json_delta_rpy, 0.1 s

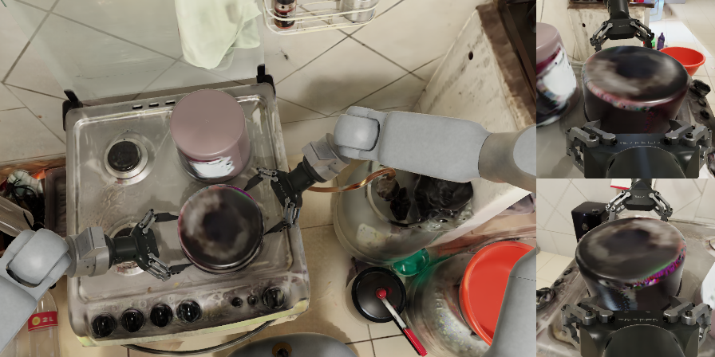R 422 38 61, -25 76 -60, 95 31 0, 102. L 386 179 64, 13 -79 -60, -99 -17 0, 102. Camera 153 46 1030, 33 -5 -94, -16 -99 0

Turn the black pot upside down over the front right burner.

{"right": {"position": {"x": -0.2, "y": -0.4, "z": 0.1}, "rotation": {"roll": -0.2, "pitch": 0.0, "yaw": 0.0}}, "left": {"rotation": {"roll": -0.1, "pitch": 0.1, "yaw": -0.2}}}
